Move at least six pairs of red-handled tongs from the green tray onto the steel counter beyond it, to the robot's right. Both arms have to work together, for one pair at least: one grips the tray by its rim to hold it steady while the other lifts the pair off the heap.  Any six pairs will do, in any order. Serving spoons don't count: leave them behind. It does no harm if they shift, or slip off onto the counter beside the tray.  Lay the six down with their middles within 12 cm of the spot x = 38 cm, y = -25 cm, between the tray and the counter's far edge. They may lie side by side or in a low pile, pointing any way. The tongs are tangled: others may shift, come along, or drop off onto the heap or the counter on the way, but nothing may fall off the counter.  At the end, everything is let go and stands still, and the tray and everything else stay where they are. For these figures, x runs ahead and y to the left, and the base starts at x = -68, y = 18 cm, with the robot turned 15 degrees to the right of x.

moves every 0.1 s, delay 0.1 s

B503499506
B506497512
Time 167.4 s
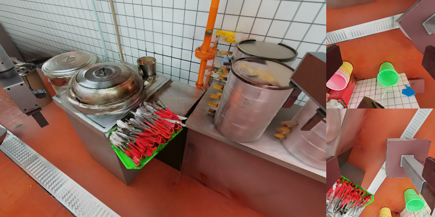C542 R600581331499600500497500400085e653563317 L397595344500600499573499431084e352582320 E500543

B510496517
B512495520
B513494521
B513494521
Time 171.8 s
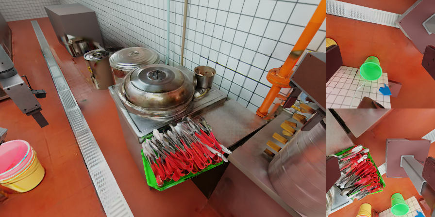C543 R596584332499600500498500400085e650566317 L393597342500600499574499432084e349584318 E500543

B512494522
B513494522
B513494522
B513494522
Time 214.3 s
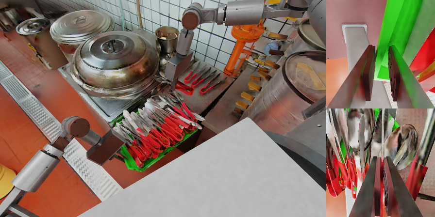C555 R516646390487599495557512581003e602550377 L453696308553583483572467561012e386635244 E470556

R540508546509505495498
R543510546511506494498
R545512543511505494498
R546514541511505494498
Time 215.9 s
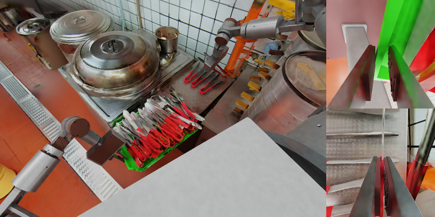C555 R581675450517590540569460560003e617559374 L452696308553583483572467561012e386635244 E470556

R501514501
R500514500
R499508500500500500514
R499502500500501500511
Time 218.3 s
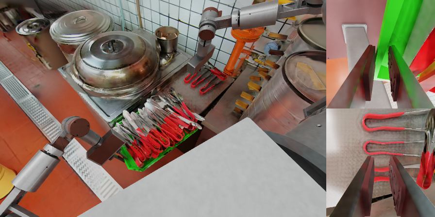C555 R544654418509594534569470566014e608545375 L452696308553583483572467561012e386635244 E470556

R457484455497497503500
R461488451497497503500
R467493447497497503509
R471496444497497503509
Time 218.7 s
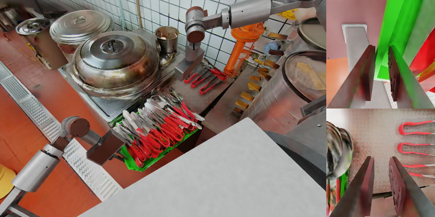C555 R527649397503595530568476570020e598542377 L452696308553583483572467561012e386635244 E470556

R478501443497498502511
R481504439497498502509e472495501
R483506440498497502511e470496501
R485506440498497502509
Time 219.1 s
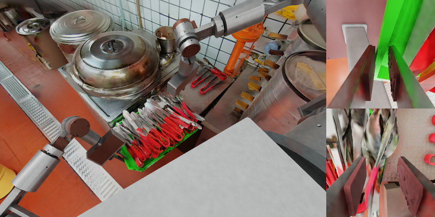C555 R517650371498597526567482572036e587542378 L452696308553583483572467561012e386635244 E470556

R485506440497497503511
R484507439497497503508
R481511445498498502507e450507496
R478514451499497501505e445510493
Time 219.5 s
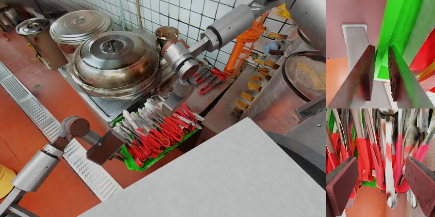C555 R510652346494597523566487574050e572544377 L452696308553583483572467561012e386635244 E470556

R482514468
R485514481
R492507492
R498502497
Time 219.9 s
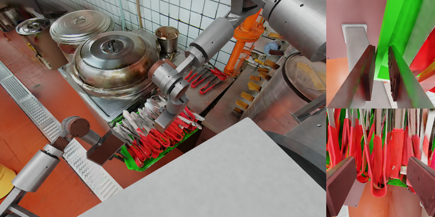C555 R504658336493597522564488576051e559548375 L452696308553583483572467561012e386635244 E470556

hold
hold
R498509503
R496518506499498501500
R496523506498497501500
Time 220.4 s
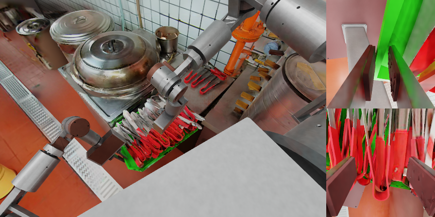C555 R503661338492597521563489577051e558551376 L452696308553583483572467561012e386635244 E470556

R496523506498498501500
R497518504
R499513503
R499511502e496502499
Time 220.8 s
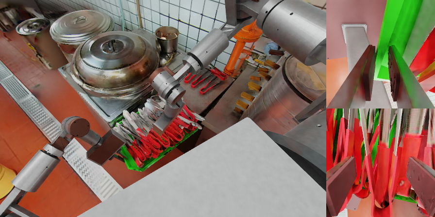C555 R501669340491598520562490578051e559556376 L452696308553583483572467561012e386635244 E470556

R499511502e495501499
R499510502
R499510502
R500506501500500500460
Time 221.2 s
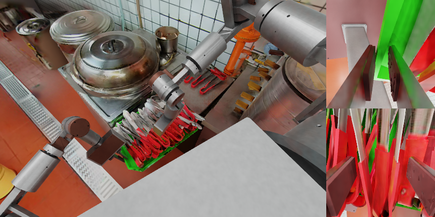C555 R501673341491598520562490578051e558557376 L452696308553583483572467561012e386635244 E470556

R500502500500500500460
R500500500500500500465
R500500500500500500465
R500500500500500500465
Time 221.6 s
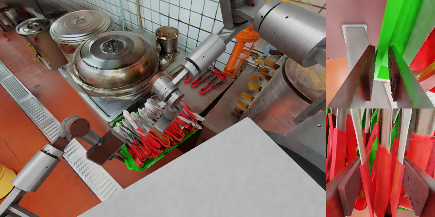C555 R501674341490598519562491578036e558558376 L452696308553583483572467561012e386635244 E470556

R500490499
R501481498
R501476500
R502474501
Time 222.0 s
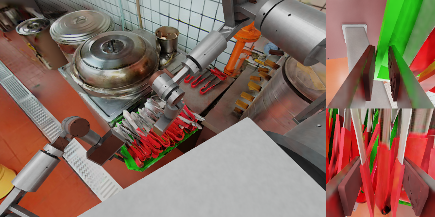C555 R501670340491598519562490578036e559555376 L452696308553583483572467561012e386635244 E470556

R504472506
R505471511
R507469519e522468500
R509468524e528467500
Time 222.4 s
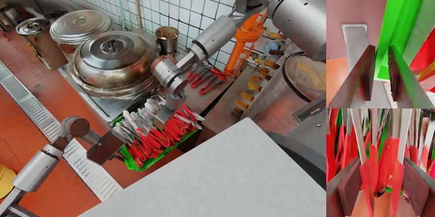C555 R504656344491598519562491578036e565544376 L452696308553583483572467561012e386635244 E470556

R508475520
R506482515
R503491507
R500498502
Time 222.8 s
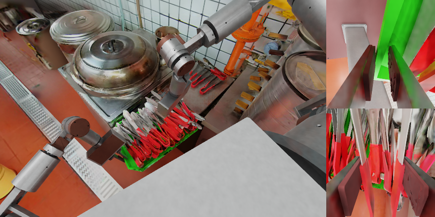C555 R506648351491598520562490578036e573537376 L452696308553583483572467561012e386635244 E470556

hold
hold
R503499511
R506498522500501499490
R511497539500502498490
